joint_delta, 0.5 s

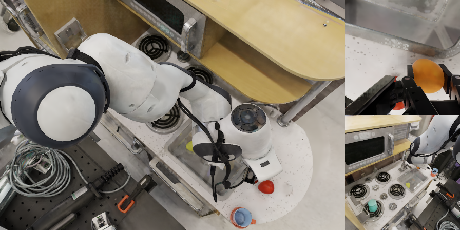R joints 12 81 -37 -83 55 159 23, 630 -307 89, 12 -29 -95, 93 37 0, 37. Camera 332 -240 960, 26 26 -93, 70 -71 0

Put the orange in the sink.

R610417487344533507550463
